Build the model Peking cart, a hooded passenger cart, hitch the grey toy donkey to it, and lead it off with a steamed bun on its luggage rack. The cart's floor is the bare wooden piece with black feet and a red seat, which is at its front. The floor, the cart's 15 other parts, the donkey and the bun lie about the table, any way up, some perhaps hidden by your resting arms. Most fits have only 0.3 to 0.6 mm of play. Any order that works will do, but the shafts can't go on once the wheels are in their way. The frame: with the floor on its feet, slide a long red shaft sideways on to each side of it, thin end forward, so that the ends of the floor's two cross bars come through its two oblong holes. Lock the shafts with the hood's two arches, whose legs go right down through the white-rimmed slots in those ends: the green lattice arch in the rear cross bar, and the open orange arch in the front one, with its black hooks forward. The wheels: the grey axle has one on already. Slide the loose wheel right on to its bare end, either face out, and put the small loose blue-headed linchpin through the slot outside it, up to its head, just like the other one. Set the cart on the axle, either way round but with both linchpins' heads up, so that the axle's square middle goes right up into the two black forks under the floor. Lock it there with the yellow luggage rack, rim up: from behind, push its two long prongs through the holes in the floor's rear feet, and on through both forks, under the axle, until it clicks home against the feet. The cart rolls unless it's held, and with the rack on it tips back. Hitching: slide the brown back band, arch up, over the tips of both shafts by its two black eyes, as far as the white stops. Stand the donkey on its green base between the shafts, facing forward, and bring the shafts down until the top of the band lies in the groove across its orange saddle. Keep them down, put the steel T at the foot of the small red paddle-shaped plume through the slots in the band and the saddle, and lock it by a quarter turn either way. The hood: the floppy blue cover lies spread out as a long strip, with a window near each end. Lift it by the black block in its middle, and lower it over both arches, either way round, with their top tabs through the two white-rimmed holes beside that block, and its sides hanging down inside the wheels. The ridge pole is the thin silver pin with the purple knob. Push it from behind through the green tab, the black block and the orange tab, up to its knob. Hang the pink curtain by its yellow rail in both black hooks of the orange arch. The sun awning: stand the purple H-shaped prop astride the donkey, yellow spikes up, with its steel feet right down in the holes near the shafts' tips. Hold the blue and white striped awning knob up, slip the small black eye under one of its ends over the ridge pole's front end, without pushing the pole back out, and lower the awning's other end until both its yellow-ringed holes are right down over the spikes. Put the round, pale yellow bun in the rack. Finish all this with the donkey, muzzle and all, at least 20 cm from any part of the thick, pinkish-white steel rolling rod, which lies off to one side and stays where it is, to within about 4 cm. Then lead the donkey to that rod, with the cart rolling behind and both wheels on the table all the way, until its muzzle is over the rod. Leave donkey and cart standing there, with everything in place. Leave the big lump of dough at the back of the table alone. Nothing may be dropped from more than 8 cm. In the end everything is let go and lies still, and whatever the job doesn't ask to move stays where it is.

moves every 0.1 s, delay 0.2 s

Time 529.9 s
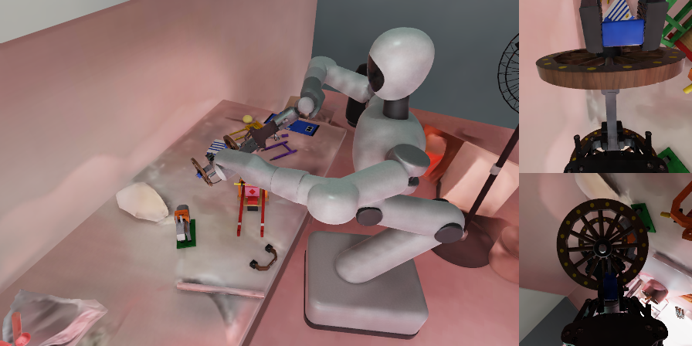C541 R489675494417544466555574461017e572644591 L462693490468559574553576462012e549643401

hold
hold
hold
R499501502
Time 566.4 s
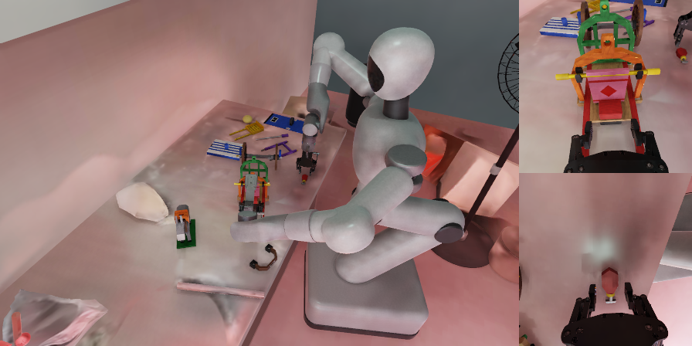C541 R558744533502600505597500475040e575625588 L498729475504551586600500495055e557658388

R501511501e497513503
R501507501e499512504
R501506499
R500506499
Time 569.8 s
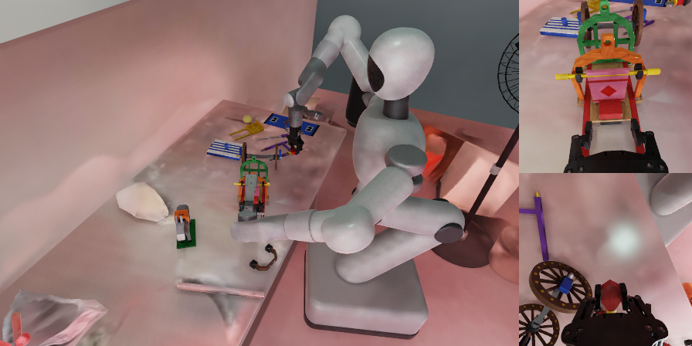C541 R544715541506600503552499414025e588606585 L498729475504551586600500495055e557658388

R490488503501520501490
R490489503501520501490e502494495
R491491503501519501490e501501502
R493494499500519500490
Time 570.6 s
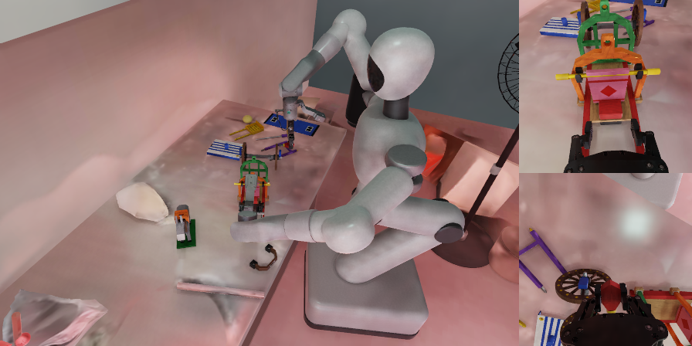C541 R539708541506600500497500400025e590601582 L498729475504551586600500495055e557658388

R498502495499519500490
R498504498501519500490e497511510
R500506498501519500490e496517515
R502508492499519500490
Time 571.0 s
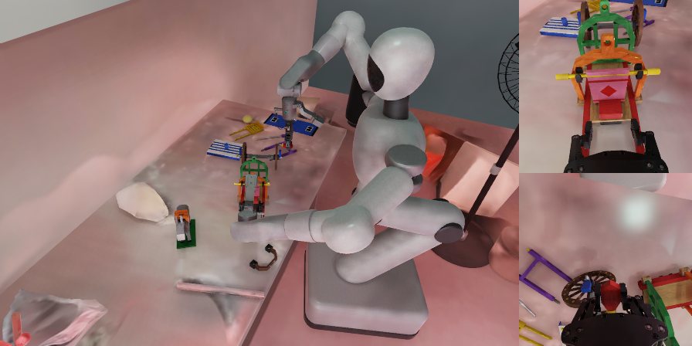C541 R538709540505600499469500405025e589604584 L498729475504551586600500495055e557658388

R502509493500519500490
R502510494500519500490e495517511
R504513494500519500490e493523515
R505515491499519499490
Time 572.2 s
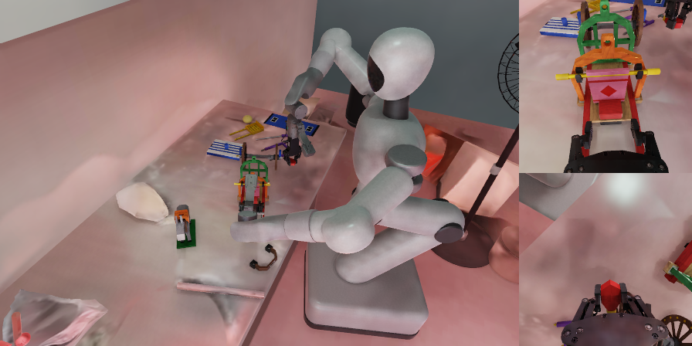C541 R543728529501600494408498461026e581623592 L498729475504551586600500495055e557658388

R511524490499511499490
R509519492500508499490
R507516494500507499490
R506514494500506499490
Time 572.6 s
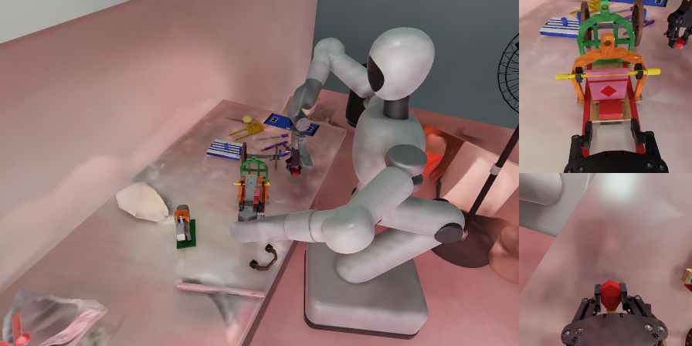C541 R547737525500600494402499478026e577631592 L498729475504551586600500495055e557658388

R505511495500505500490
R503509496500503500490
R503507497500502500490
R502506498500503500490
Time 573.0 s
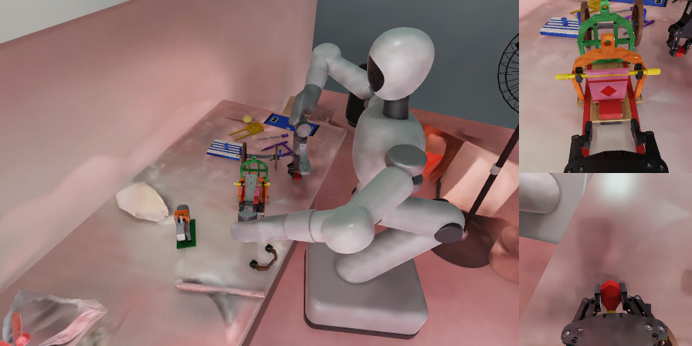C541 R549742523501600493401500485026e575636592 L498729475504551586600500495055e557658388

R502506498
R502506497500503500490
R502506498
R501503499
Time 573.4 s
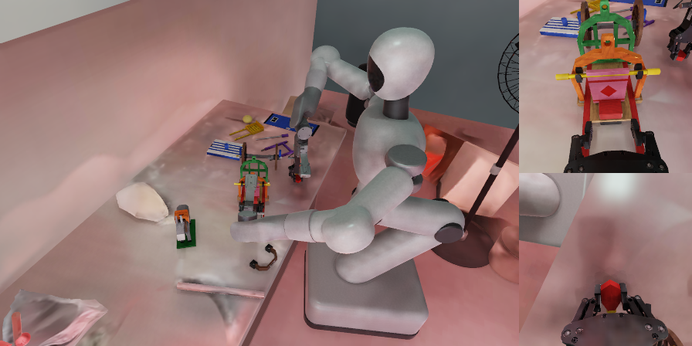C541 R549744522500600493401500489026e574638592 L498729475504551586600500495055e557658388

R500501500
hold
hold
R500504500
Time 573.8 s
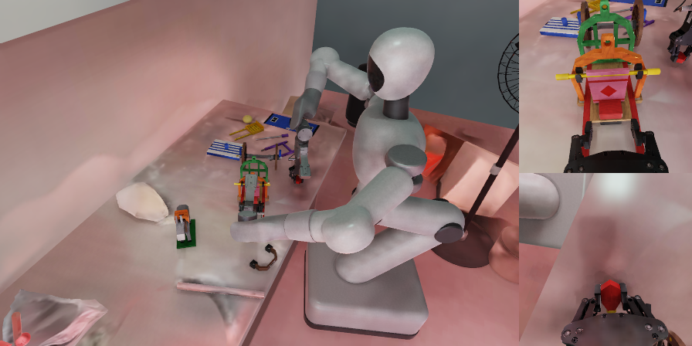C541 R550745522500600493401500490026e574640592 L498729475504551586600500495055e557658388

R500508500
R500507500
R500507501
R499507501
R499508501
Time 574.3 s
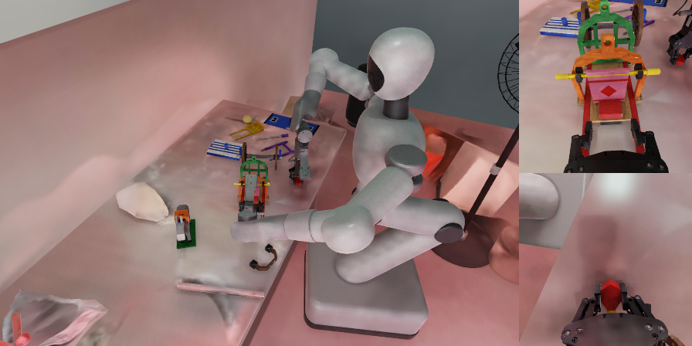C541 R550747522500600493401499490026e573641591 L498729475504551586600500495055e557658388

R500505501e497496495
R500504501e497495495
R498503502
R499504501
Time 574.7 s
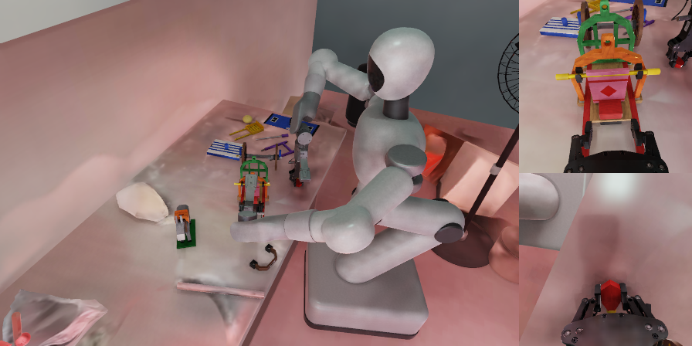C541 R550750522500600493401500490026e572641591 L498729475504551586600500495055e557658388

R499504501
R500503501
hold
hold
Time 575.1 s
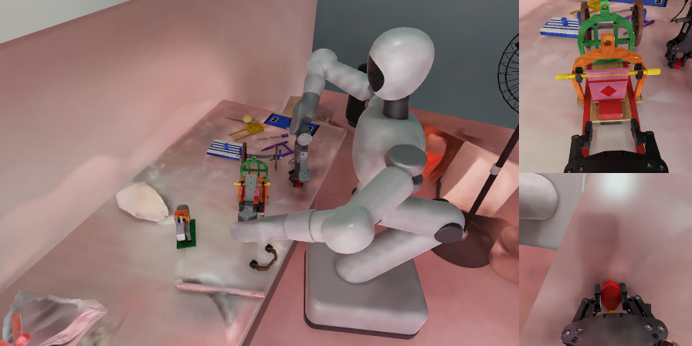C541 R550751522500600493401500490026e572641590 L498729475504551586600500495055e557658388

hold
R500501501500500500514
R500500501500500500509
R500500500500500500507
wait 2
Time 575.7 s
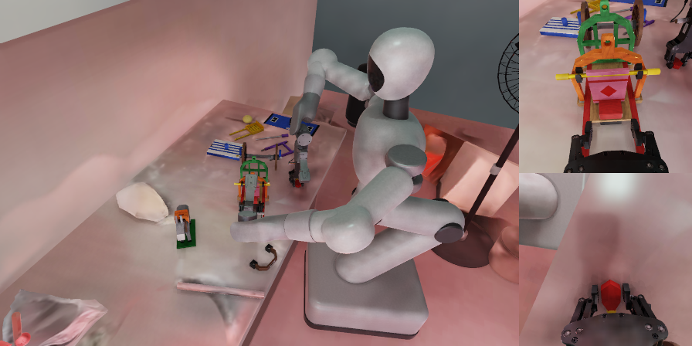C541 R550751522500600493401500490034e572641590 L498729475504551586600500495055e557658388

hold
R499498500
R499496500
R499492500
R500490500
R499486500
R499484500
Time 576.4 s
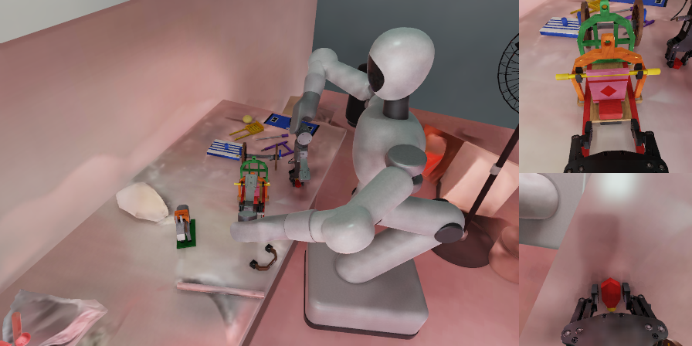C541 R550749522501600493401500490034e572640590 L498729475504551586600500495055e557658388

R498481500
R499480500e504483500
R498487500e502487499
R498495501
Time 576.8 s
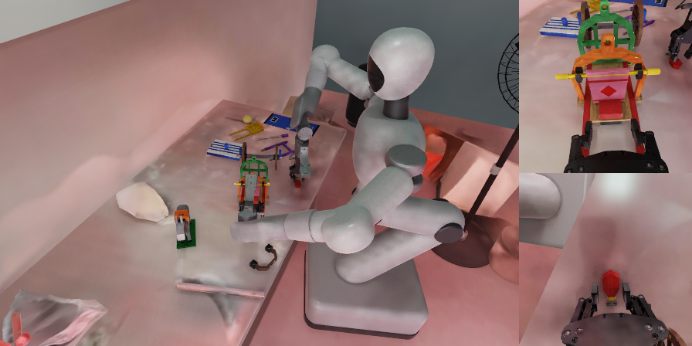C541 R550742522501600493400500490034e574636591 L498729475504551586600500495055e557658388

hold
hold
hold
R503495514501499500486
R507491527502498501486
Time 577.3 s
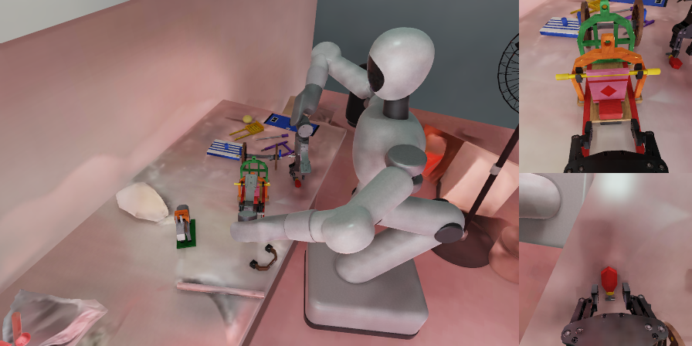C541 R550741522500600493401500490034e576633592 L498729475504551586600500495055e557658388

R507488534502498502490
R507488534502497501500
R505488535502497501500
R504489535502497502500e536506526
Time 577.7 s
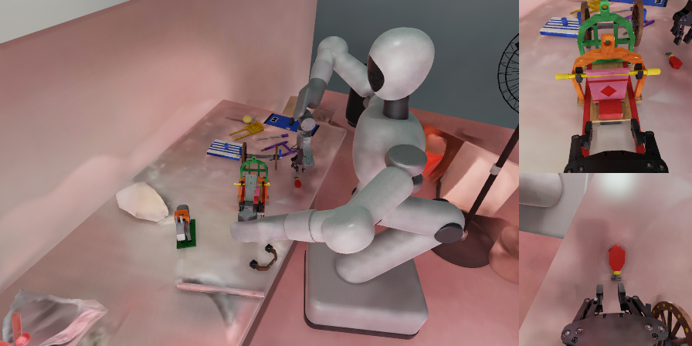C541 R553737534500600496401499485020e585630598 L498729475504551586600500495055e557658388

R502490536502497502500e538515527
R502492534501498501500
R500492534502498501500
R498492535502498501500
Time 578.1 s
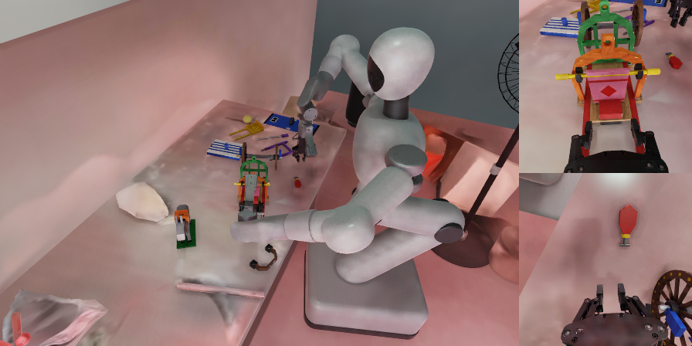C541 R554733549498600499402498480020e598631607 L498729475504551586600500495055e557658388

R496493536502497502500e535523517
R494493537502497502500e535530516
R495496534501498501500
R493496535502498501500
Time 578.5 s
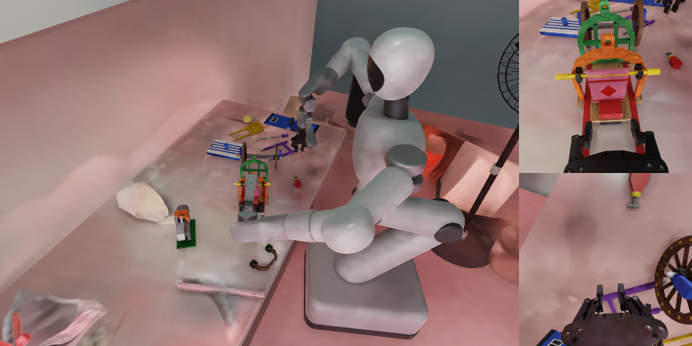C541 R553730564496600503404497474020e611636612 L498729475504551586600500495055e557658388

R492496536502498501500
R491496536502498501500e519516504
R489497536502497501500e515515503
R490499535502497501500
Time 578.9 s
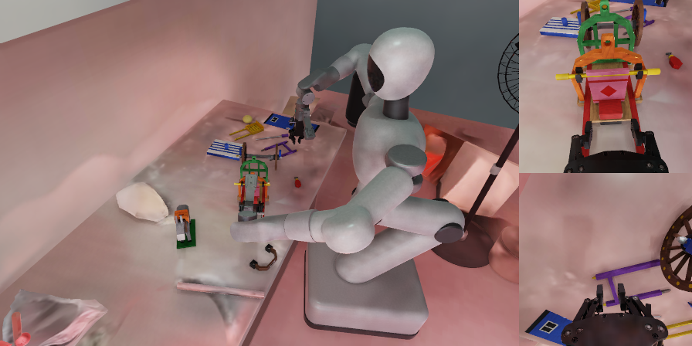C541 R550728578494600506405496469020e620642614 L498729475504551586600500495055e557658388

R489500535502497501500
R487500535502498501500
R485499535503498501500
R484500534503497501500
